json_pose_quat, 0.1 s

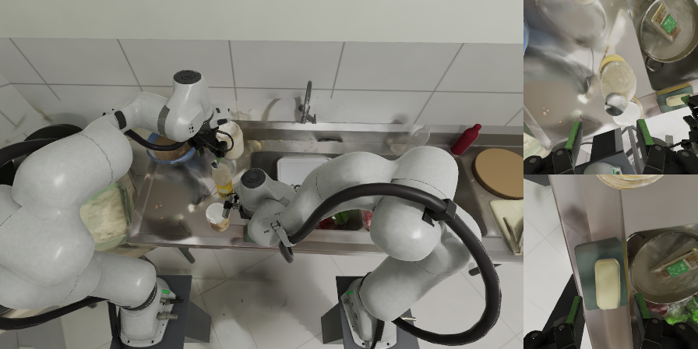R 239 -1 87, -1 -1 -100, 99 -13 0, 62. L 411 160 289, 0 0 -100, -37 -93 0, 65. Camera -183 -40 1129, 53 2 -85, 1 -100 -2
{"right": {"position": [0.239, -0.001, 0.087], "rotation": [0.000, 0.752, 0.659, -0.004], "gripper": 0.062}, "left": {"position": [0.411, 0.160, 0.289], "rotation": [0.001, -0.982, 0.188, 0.001], "gripper": 0.065}}

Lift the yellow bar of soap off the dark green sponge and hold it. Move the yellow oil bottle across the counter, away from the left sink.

{"right": {"position": [0.238, 0.002, 0.086], "rotation": [0.000, 0.752, 0.659, -0.003]}, "left": {"position": [0.413, 0.157, 0.290], "rotation": [0.002, -0.982, 0.186, -0.001], "gripper": 0.066}}
